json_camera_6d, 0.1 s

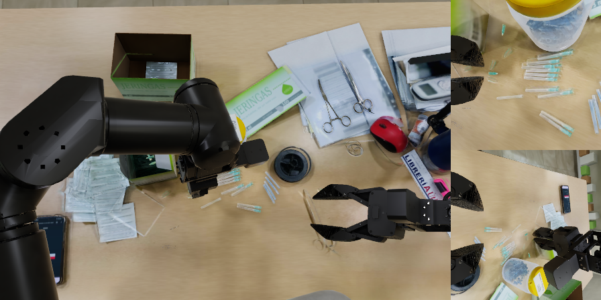R 182 124 781, -76 6 65, 13 -96 24, 49. L -76 82 912, -16 28 95, 27 93 -23, 13. Camera 967, 0 -24 -97
{"right": {"position": [0.182, 0.124, 0.781], "rotation": [-0.636, -0.269, -0.723, 0.131, -0.961, 0.242], "gripper": 0.049}, "left": {"position": [-0.076, 0.082, 0.912], "rotation": [0.948, -0.222, 0.229, 0.274, 0.934, -0.228], "gripper": 0.013}}

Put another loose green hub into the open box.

{"right": {"position": [0.182, 0.124, 0.781], "rotation": [-0.636, -0.267, -0.724, 0.130, -0.962, 0.241], "gripper": 0.049}, "left": {"position": [-0.079, 0.089, 0.932], "rotation": [0.947, -0.223, 0.232, 0.276, 0.933, -0.231], "gripper": 0.014}}
